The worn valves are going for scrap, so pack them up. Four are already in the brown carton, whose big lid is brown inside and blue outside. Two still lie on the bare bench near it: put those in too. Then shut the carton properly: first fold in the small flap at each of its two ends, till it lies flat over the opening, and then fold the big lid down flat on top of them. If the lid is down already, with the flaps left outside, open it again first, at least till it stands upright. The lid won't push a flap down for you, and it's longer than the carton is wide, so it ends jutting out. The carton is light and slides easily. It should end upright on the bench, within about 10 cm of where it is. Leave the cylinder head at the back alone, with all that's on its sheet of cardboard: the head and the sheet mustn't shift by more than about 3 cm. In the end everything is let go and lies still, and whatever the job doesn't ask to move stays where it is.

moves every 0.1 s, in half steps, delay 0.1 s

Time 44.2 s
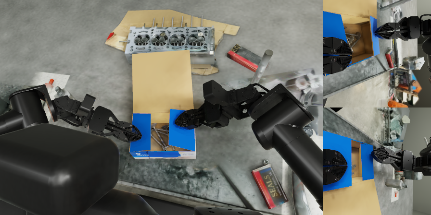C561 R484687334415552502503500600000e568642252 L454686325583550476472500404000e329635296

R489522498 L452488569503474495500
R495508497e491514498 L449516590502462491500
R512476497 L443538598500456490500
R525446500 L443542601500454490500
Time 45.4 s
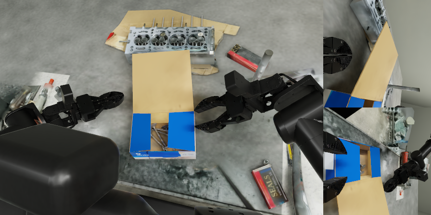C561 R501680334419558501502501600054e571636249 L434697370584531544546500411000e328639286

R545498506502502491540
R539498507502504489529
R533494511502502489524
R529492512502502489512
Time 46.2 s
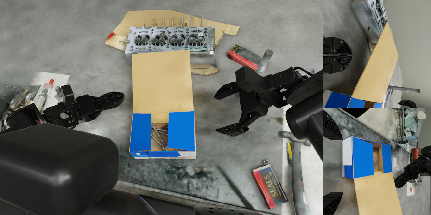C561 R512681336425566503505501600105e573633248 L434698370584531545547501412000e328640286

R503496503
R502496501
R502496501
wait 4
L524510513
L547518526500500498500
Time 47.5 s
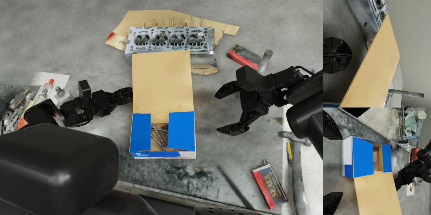C561 R512680336425566504505500600105e573633248 L447701377584530545547500412000e338652289

L536460524500510500500
L513438513500518500500
L501418512502520501500e488474527
L502412508502522501500e490472527
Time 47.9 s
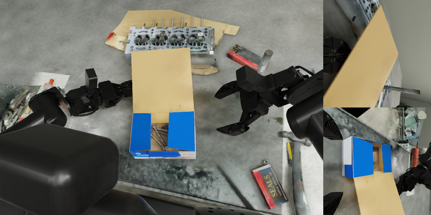C561 R512680336425566504505500600105e573633248 L454694380587532537539499408000e341653295

L501412498502522500500
L500418490502522501500
L500426475500522502500
L501426469502520501500
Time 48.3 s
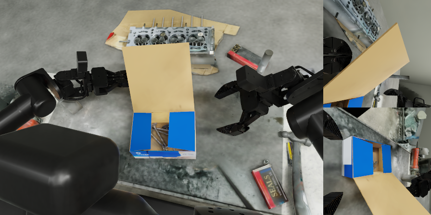C561 R512680336425566504505500600105e573633248 L454679378592533522524499403000e338647300

L499434461502518501500
L500440455502518501500
L500448447500520502500
L501450440500520502500
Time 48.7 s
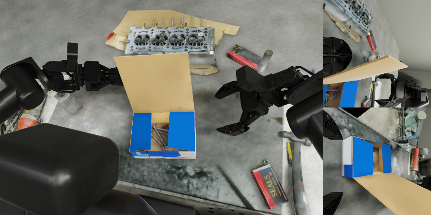C561 R512680336425566504505500600105e573633248 L454667369594534510511500401000e334639301

L499458433500520502500
L499462424503520503500e480476486
L500474420501520504500e482480484
L499482418500522502500
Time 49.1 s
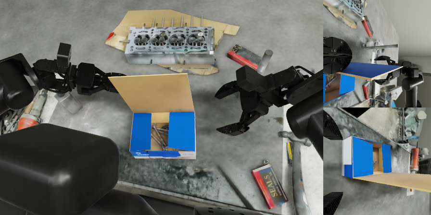C561 R512680336425566504505500600105e573633248 L454659355593536497497500400000e330633300

L499494418500522502500
L499502418500522502500
L499512418500516502500
L500520420501510504500
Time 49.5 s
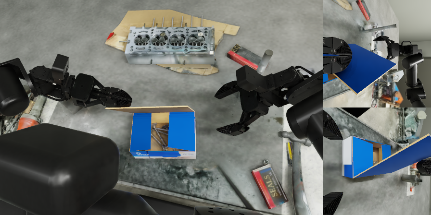C561 R512680336425566504505500600105e573633248 L454658339592537484482501402000e327628297

L500530422499504504500
L501534426
L500544430499502502500
L501550432
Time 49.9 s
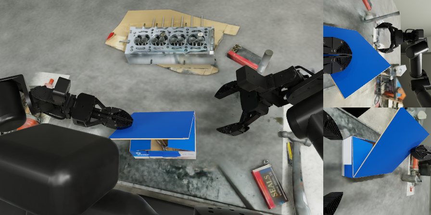C561 R512680336425566504505500600105e573633248 L454664325591539482480502402000e324621294

L500554438497502503500
L501558442497502505500
L503560452
L504560456
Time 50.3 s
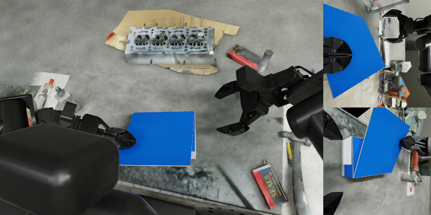C561 R512680336425566504505500600105e573633248 L454676314589541481479501402000e323621292

L503556470
L504550481499500502500
L503542485
L501540485e507536476
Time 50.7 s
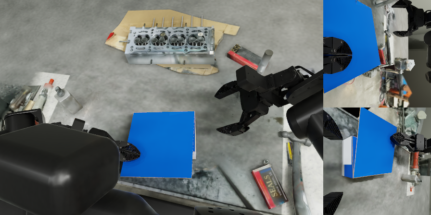C561 R512680336425566504505500600105e573633248 L455686308589542481479501402000e324629288

L500524492e504524481
L500508500
L485482506
L473460508
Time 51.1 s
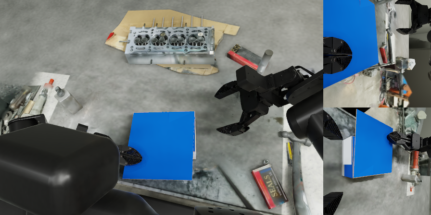C561 R512680336425566504505500600105e573633248 L455689306589541481479500402000e324630287

L455448510502500501532
L443448509500500502532
L427462511500502502540
L417472515500502502540
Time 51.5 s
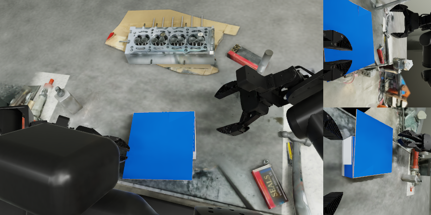C561 R512680336425566504505500600105e573633248 L445678309590541482479501402026e322607294

L426490515499500504540
L440494516499500504540
L467496510500500502540
L489502505500498502536
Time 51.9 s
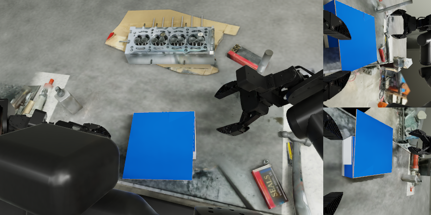C561 R512680336425566504505500600105e573633248 L433675311589541481479500402074e326588299

L500500500500500500524
L500500500500500500512
hold
hold
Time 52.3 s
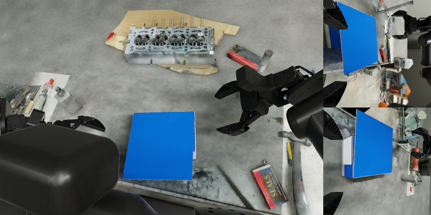C561 R512680336425566504505500600105e573633248 L432675311589542481479500402105e326587299

hold
hold
hold
hold
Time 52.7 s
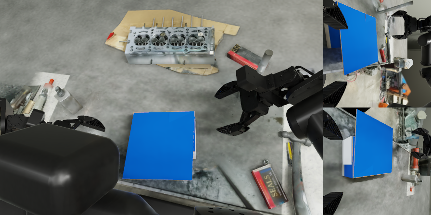C561 R512680336425566504505500600105e573633248 L432675311589542481479500402105e326587299

hold
hold
hold
hold
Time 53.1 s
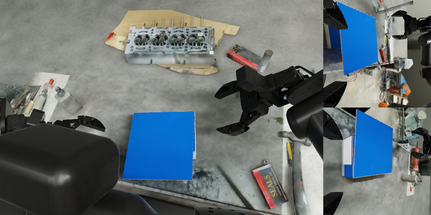C561 R512680336425566504505500600105e573633248 L432675311589542481479500402105e326587299

hold
hold
hold
hold
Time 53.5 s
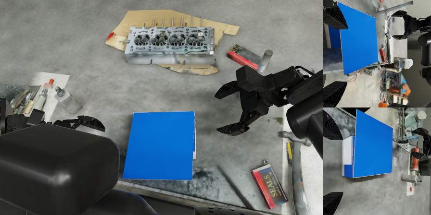C561 R512680336425566504505500600105e573633248 L432675311589542481479500402105e326587299

done
